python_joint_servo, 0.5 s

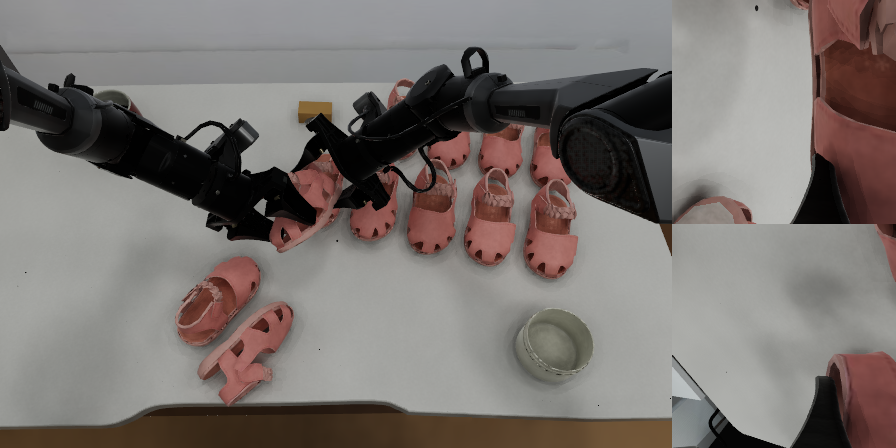R joints 25 145 -97 61 42 13, 417 42 114, 5 66 -75, -53 -62 -58, 59. L joints -10 130 -66 -71 51 51, 340 72 140, -6 -74 -67, -6 -66 75, 60. Camera -8 24 712, 52 -1 -86, -3 -100 0
right.servo_j([0.434, 2.529, -1.701, 1.060, 0.732, 0.219])
right.gripper.move(0.059)
left.servo_j([-0.170, 2.271, -1.148, -1.231, 0.898, 0.893])
left.gripper.move(0.060)

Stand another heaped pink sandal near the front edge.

right.servo_j([0.433, 2.530, -1.701, 1.060, 0.732, 0.219])
right.gripper.move(0.084)
left.servo_j([-0.172, 2.269, -1.144, -1.230, 0.892, 0.897])
left.gripper.move(0.019)
